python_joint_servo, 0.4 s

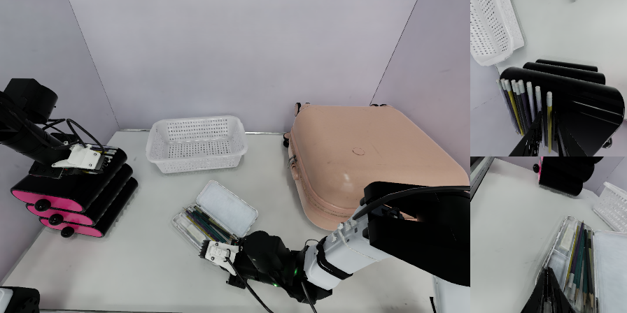R joints 71 121 45 47 5 -18, 171 52 26, 37 80 -47, 92 -24 31, 0. L joints 0 77 70 -60 2 96, 302 397 206, 39 -4 -92, -91 10 -39, 14. Camera -88 6 601, 75 0 -66, 2 -100 2
right.servo_j([1.243, 2.104, 0.782, 0.828, 0.093, -0.320])
right.gripper.move(0.000)
left.servo_j([-0.001, 1.340, 1.218, -1.054, 0.033, 1.672])
left.gripper.move(0.014)

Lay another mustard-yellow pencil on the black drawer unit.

left.servo_j([-0.005, 1.304, 1.291, -1.165, 0.029, 1.659])
left.gripper.move(0.013)
